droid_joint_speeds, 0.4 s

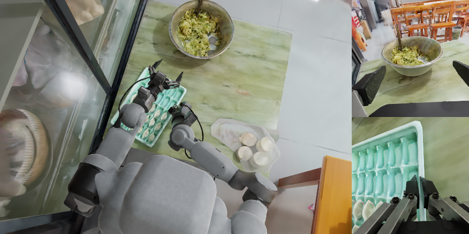R joints -32 76 -49 88 95 9 54, 438 150 28, 54 33 -78, -11 -89 -45, 8. L joints 77 -77 -29 -114 -11 21 4, 539 208 238, 95 -14 -28, -15 -99 -1, 100. Camera 45 3 1438, 24 8 -97, 39 -92 2

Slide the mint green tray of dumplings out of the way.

[-0.14, -0.11, 0.11, 0.13, -0.11, 0.40, 0.22, 1.00, 0.00, 0.00, 0.00, 0.00, 0.00, 0.00, 0.00, 0.00]
